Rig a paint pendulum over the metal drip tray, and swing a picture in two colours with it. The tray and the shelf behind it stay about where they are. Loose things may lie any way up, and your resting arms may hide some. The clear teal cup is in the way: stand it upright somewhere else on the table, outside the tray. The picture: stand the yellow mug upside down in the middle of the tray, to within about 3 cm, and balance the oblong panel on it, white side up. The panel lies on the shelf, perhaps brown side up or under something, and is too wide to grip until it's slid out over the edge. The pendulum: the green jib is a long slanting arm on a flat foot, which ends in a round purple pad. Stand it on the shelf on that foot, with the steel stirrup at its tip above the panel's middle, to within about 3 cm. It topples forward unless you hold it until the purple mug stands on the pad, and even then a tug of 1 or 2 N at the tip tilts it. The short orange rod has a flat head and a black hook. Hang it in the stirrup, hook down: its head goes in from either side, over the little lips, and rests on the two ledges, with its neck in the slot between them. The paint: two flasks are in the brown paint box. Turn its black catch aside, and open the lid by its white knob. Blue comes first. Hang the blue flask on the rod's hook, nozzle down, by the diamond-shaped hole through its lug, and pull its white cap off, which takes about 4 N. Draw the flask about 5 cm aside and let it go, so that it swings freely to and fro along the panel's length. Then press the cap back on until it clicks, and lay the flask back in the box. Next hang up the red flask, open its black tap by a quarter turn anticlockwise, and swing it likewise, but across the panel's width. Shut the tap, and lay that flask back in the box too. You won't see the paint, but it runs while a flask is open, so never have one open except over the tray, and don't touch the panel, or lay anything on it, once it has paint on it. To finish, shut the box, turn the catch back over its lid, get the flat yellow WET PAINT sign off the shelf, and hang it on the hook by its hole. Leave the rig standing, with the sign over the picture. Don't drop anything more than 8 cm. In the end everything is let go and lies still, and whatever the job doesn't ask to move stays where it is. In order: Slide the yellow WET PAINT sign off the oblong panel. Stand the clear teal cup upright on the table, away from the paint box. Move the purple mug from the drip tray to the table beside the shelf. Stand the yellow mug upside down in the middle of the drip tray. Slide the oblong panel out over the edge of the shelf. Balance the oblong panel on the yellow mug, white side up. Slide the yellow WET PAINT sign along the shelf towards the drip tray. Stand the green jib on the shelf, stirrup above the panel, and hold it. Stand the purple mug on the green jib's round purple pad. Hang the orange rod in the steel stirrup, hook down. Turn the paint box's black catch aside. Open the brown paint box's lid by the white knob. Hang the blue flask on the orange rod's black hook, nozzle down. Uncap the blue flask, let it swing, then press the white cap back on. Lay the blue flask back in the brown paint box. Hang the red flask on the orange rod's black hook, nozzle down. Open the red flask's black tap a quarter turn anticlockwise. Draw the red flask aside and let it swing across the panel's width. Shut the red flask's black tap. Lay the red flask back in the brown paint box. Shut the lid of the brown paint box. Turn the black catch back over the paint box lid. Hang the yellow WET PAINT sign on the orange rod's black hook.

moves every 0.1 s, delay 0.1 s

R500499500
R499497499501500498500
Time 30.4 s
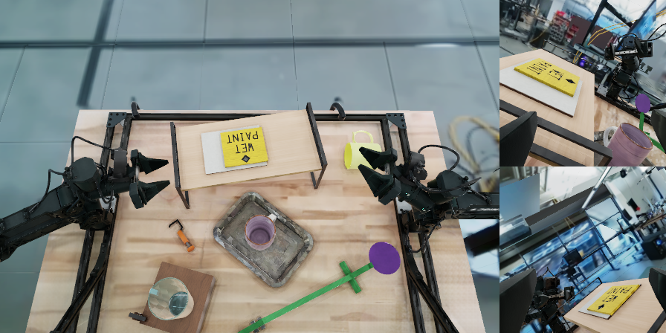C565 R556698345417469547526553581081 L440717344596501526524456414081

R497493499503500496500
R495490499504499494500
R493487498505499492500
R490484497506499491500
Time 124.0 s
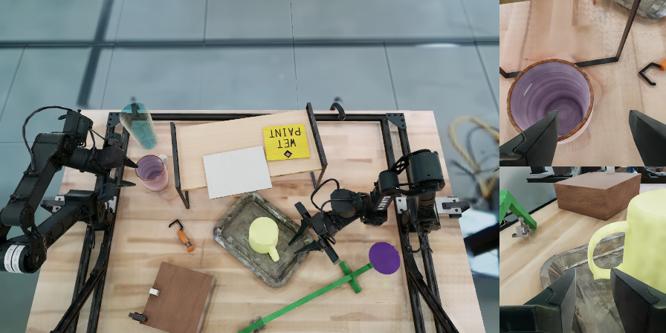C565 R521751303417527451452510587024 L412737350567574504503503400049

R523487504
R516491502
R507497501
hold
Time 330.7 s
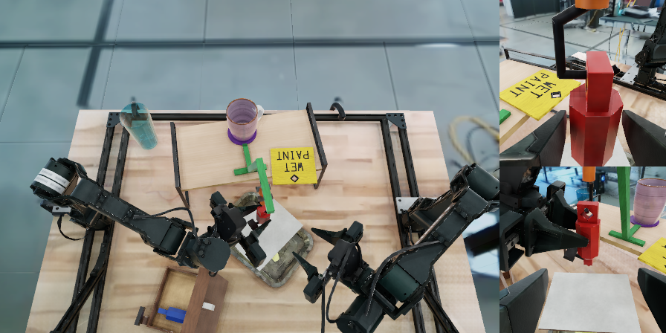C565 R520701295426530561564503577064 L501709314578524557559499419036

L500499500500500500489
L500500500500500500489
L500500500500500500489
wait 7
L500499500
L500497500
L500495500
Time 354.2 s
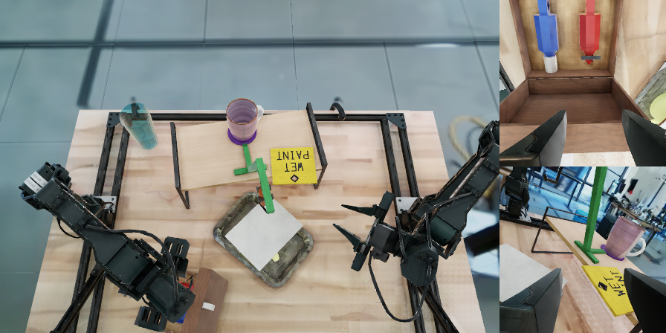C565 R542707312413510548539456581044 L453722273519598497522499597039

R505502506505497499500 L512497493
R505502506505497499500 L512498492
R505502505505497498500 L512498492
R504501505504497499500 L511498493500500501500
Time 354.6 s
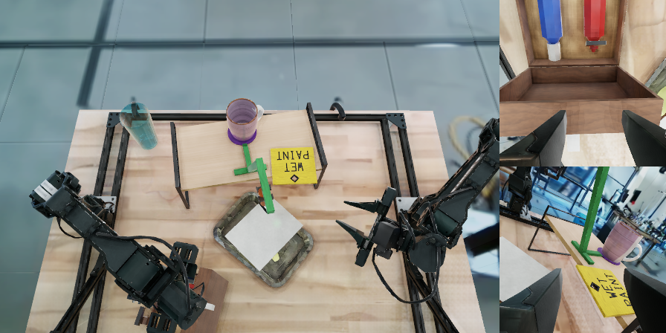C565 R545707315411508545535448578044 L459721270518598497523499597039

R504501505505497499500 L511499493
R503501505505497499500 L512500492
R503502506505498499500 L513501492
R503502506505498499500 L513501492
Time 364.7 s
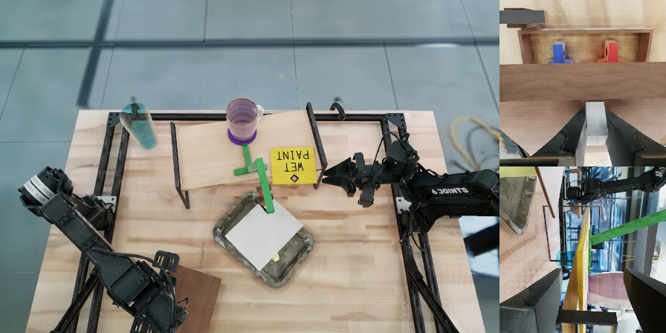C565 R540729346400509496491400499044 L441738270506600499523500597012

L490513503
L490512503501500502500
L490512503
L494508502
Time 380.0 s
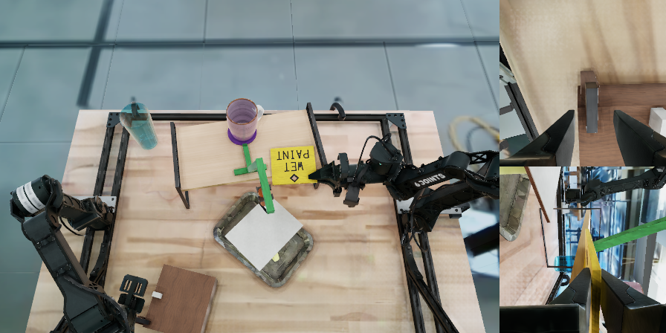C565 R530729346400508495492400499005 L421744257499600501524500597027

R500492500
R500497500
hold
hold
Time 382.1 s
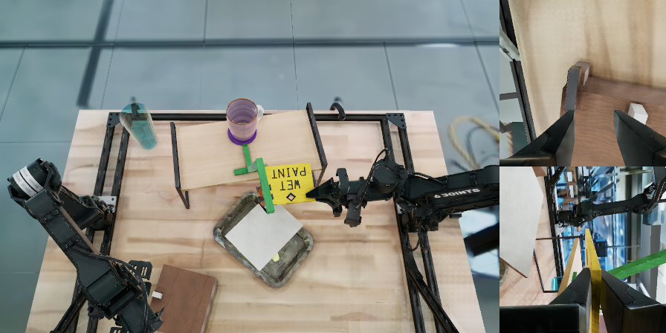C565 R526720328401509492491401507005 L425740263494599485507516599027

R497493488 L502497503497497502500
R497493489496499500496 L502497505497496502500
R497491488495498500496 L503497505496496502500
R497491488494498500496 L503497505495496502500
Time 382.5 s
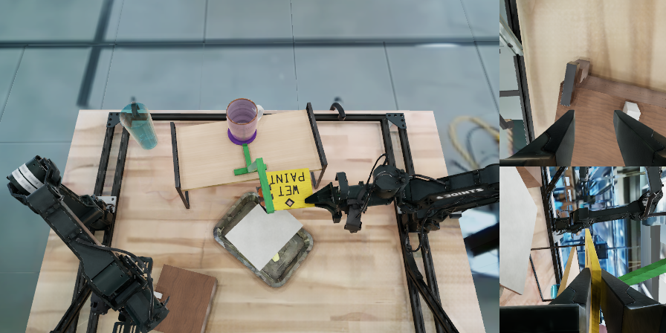C565 R525717323401508489491401513005 L427739265492598480501521598027

R497490488495498500496 L503497505495496502500
R497491488495498500496 L504496505496495502500
R497491488495498500496 L504496506496495502500
R497493491496499500496 L503497504497497501500
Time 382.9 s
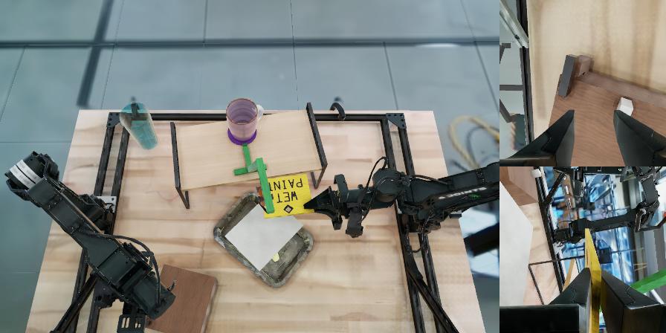C565 R524713318401507486490402519005 L428737267491596473494526596027

R497492491494498500496 L503497505496496502500
R496490490492497499496 L504496506495495502500
R496490489491497499496 L505495508494494503500
R496490489492497499496 L505495508494494503500
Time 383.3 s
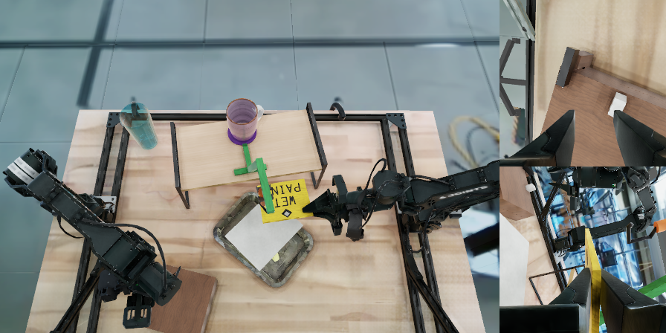C565 R522710314402507483488405528005 L430736269491594466486532594027

R497492492493497499496 L504496506495495502500
R496492493492497499496 L504496507494494503500
R495491492490496499496 L506494509493493503500
R495490491489495498496 L508493511492491504500
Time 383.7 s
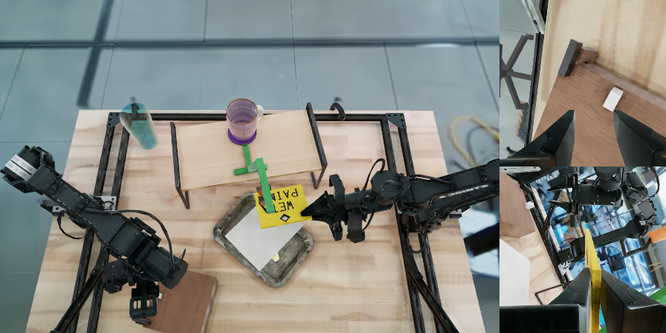C565 R520706311403506478486409539005 L432734272491590457476540589027

R497492493492496499496 L505495507494494503500
R497493495492496499496 L504495507494494502500
R496493496490496498496 L506494509493493503500
R496492495488495497496 L507493511492492504500
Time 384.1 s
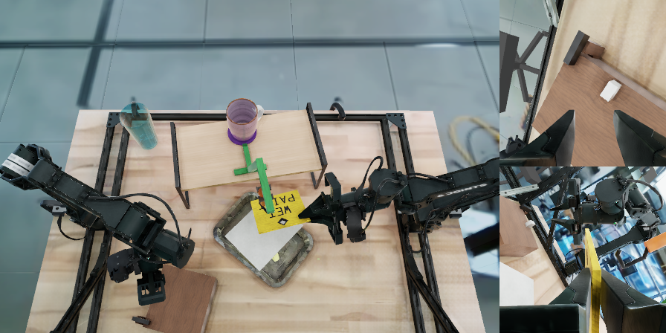C565 R519704309404505473482414548005 L434732275492586450467545583027

R497494496492497498496 L505494507494494503500
R498495497492496498496 L505495508494494503500
R497495499491496497496 L506494509493493503500
R496495498489495497496 L507493511491491503500
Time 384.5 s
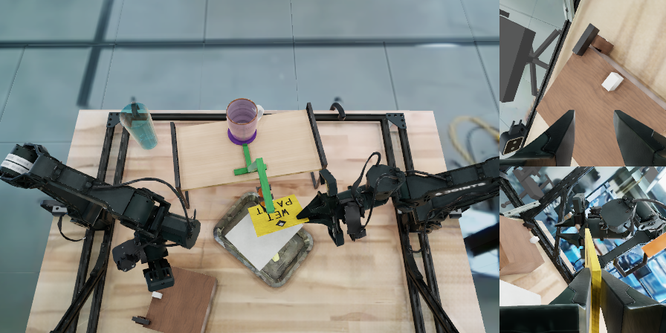C565 R518701308406504467476423559005 L437729279494580440455552573027

R497496498492496498496 L504495507494494503500
R498497499492496497496 L505495507494494503500
R497496500491496497496 L506493509493493503500
R497496499489495496496 L508492511492491504500
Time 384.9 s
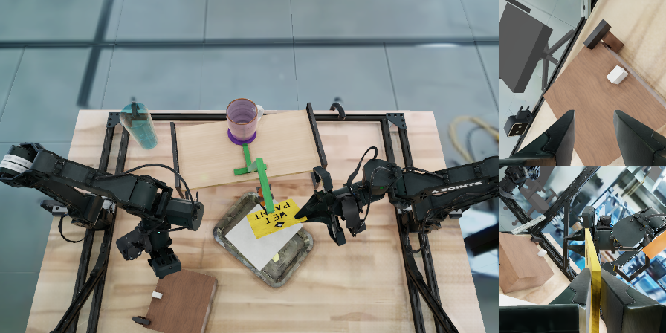C565 R517700307408503462470432567005 L439726282498573432447557563027

R498497500492497497496 L505495508494494503500
R498497500493496497496 L505495507494494503500
R497497501491496496496 L506494509493493503500
R497497501489495495496 L507493511492491504500
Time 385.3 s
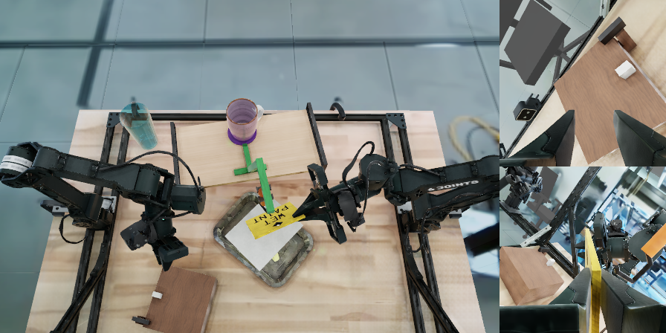C565 R516699308409503458464441572005 L441724285501568427440559553027

R498497500492496497496 L505495508494494503500
R498498501493496497496 L505496507494494503500
R497499501492495496496 L506494509492493504500
R497498502490495495496 L507493511491491504500
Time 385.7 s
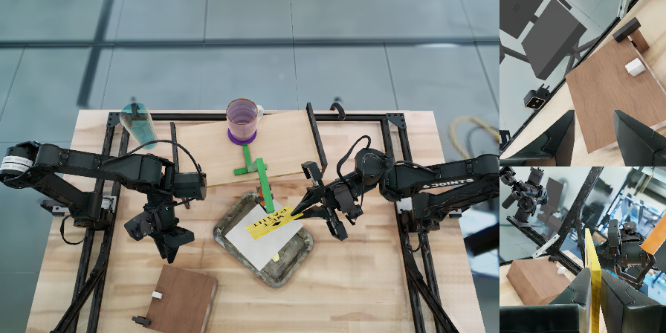C565 R515698308412502452456455578005 L444721289507560420431561539027

R498498502493497497496 L505495507494494503500
R498499502493496496496 L505495507494494503500
R498500502492495495496 L506493509493493503500
R498498503490494495496 L507493511492491504500
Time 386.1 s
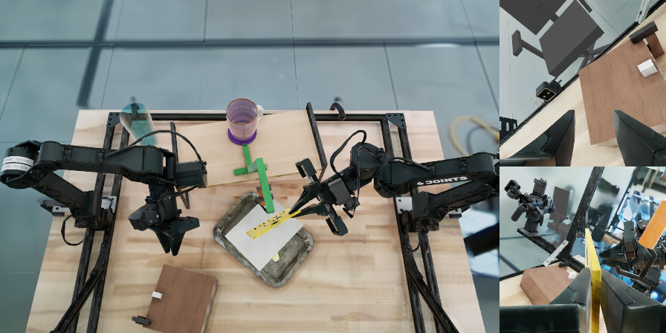C565 R514698309415502447449467580005 L447719293514552416425561526027

R498499502493496496496 L505495508494494503500
R498499502493496496496 L505495508494494503500
R498501502492496494496 L506494509493493503500
R498501504490495493496 L507493511491491504500
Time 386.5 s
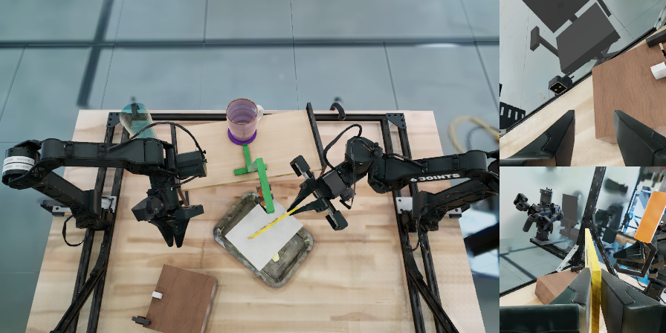C565 R513698310418501443444480580005 L449716296520545413420559512027

R498501503493496496496 L506495508494494503500
R498501503494496496496 L505495508494494503500
R498501503493495494496 L506494509493493503500
R498501504491495493496 L507493511491491504500
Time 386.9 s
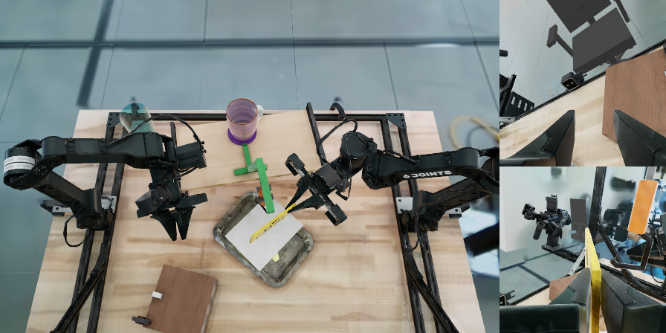C565 R512698311421500439439490579005 L451714299526539412418557501027

R499500503493496495496 L505495508494494502500
R499500502497498499496 L505494508494494502500
R500499500 L506493510493493503500
L508493511491492504500
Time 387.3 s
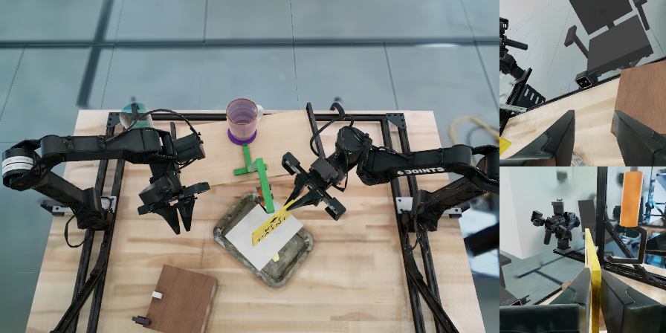C565 R512698313424499435435500576005 L454712304535531412416552484027

L505496508494494503500
L505495508494494503500
L506493509493493503500
L507493511492492504500
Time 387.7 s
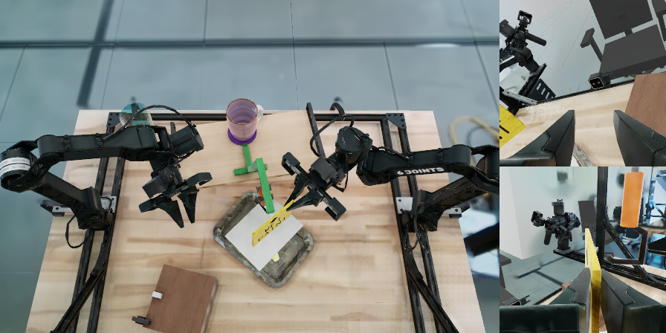C565 R512698312424499435435500576005 L457709307543524413416546471027

L505495507494494503500
L505495507494494503500
L506494510493493503500
L507493512492492504500
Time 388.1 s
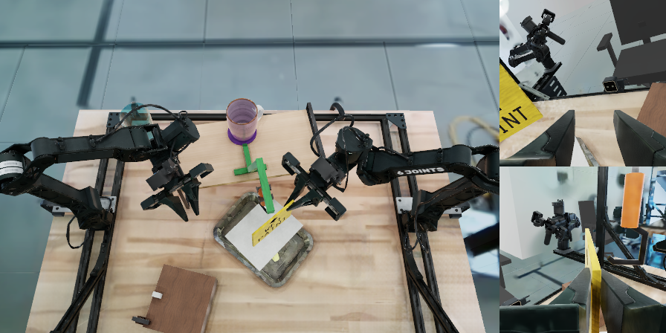C565 R512698312424499435435500576005 L460707311551518416418539459027

L504495508494495503500
L504495507494494503500
L506494509493492503500
L508493511492491504500
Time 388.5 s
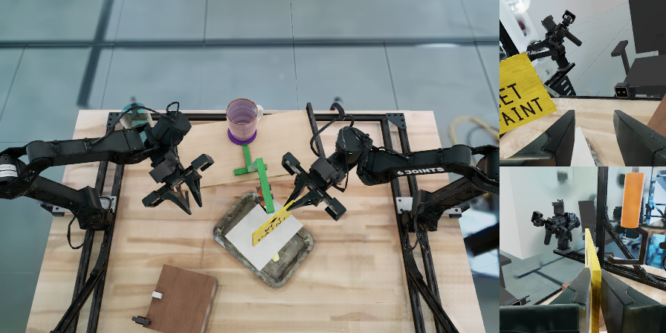C565 R512698312424499435435500576005 L462704315559512420421531447027

L505495507495495502500
L504496507495495502500
L506495509494493503500
L507494511492492504500
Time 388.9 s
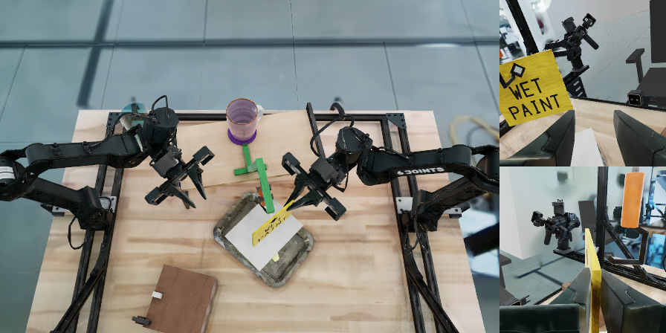C565 R512698312424499435435500576005 L464703318564509424425525439027

L505495508494493503500
L504496507495494502500
L505496507495494502500
L505496507495495502500
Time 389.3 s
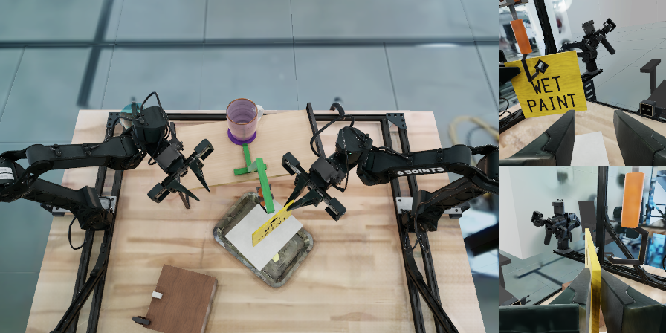C565 R512698312424499435435500576005 L467700321572505431431516429027

L504496506495496502500
L504497506496496502500
L503498505497496502500
L503499504497497502500
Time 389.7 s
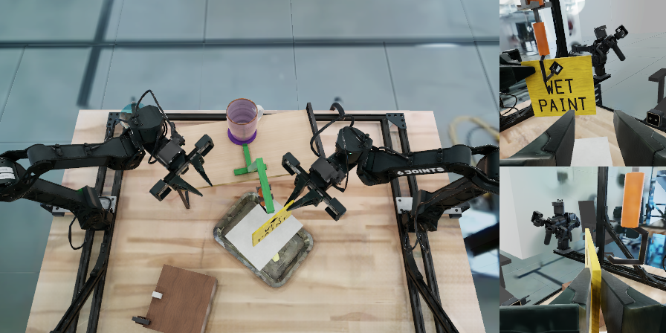C565 R512698312424499435435500576005 L468699323575503434434510425027

L502498503498498501500
L502498503497497501500
L502498503497497501500
L502498503498497501500
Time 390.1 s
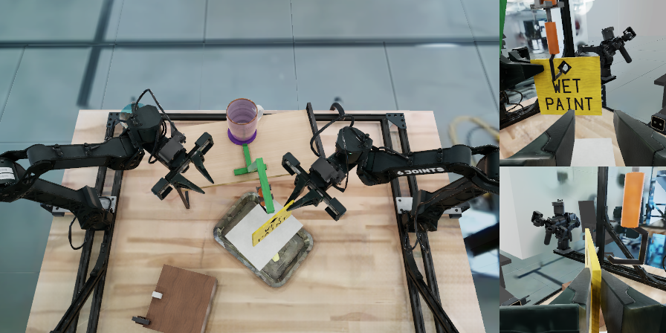C565 R512698312424499435435500576005 L469698325579502438438506422027

L502498503498498501500
L503498504498498501500
L503498503498498501500
L502498503497497501500
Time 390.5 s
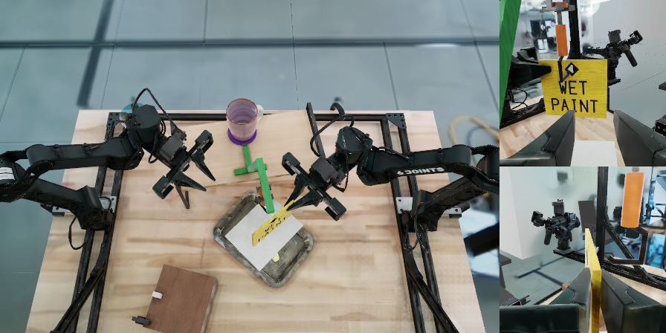C565 R512698312424499435435500576005 L470697326580502440440503420027

L502498504497497501500
L502498504497498501500
L502498503498498501500
L502498503499498500500
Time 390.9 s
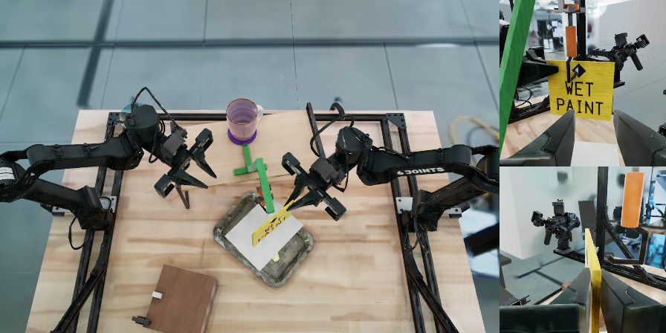C565 R512698312424499435435500576005 L471696328582501443443500418027

L501499501
hold
hold
hold
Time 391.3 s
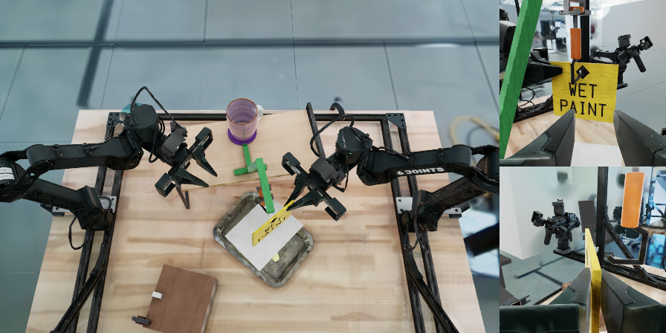C565 R512698312424499435435500576005 L471696328583500444444499417027

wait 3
R499500502
R498500502499501500496
R496499504
R495499506499501501496
R495500506
R495500506
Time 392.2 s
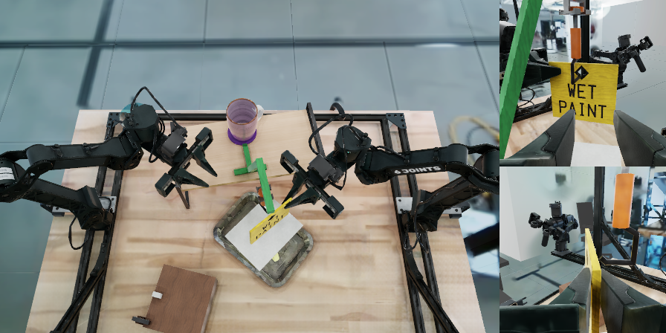C565 R510698315423497436436500577005 L471696328583500444444499417027

R496500504
R496500505
R497500504
R497500504
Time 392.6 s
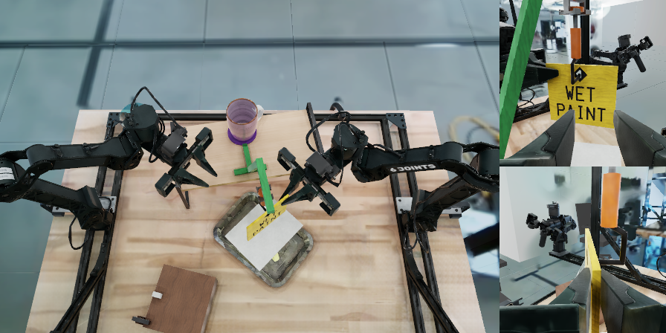C565 R509698316423497436436500577005 L471696328583500444444499417027

R497500504
R498500503
R498500502
R498500502
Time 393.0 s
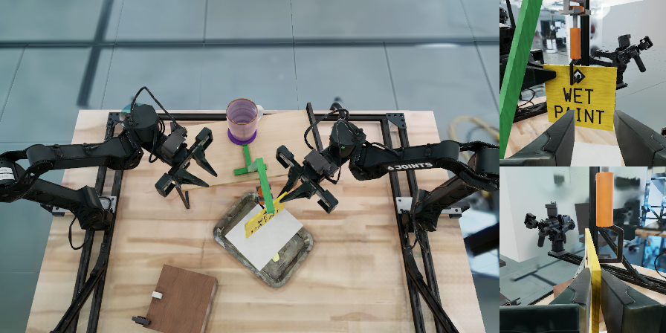C565 R508698317423497436436500577005 L471696328583500444444499417027

R497500504
R497501504
R498500503
R498500502
